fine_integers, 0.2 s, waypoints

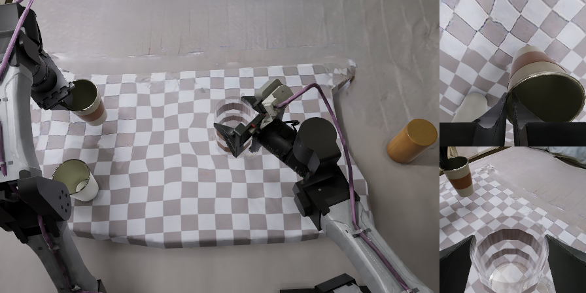R 354 -53 222, 71 70 -2, 70 -71 -2, 78. L 438 313 148, 29 11 -95, 56 -83 7, 5. Camera 7 -23 855, 40 0 -92, -5 -100 -2
35433,-5295,22223,-17919,-7088,-17346,7799,43811,31257,14771,-29404,-9161,-4970,514

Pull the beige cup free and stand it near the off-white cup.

37222,-8303,28688,-17177,-6720,-19008,3719,43150,32990,12142,-29043,-9807,-4161,0
